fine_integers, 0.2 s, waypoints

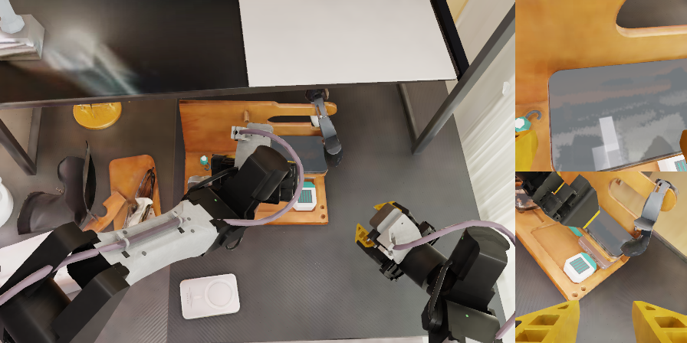R 266 -245 155, 78 49 -38, 62 -68 39, 34. L 402 -74 94, 75 -26 -61, -21 -97 16, 94. Camera -2 0 889, 44 -8 -90, -4 -100 7
26637,-24540,15531,-22432,-12259,-17063,3428,40240,-7368,9402,26233,-1773,12456,9400

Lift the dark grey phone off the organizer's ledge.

26637,-24540,15531,-22405,-12272,-17077,3406,40024,-7595,9243,26218,-1767,12459,9400
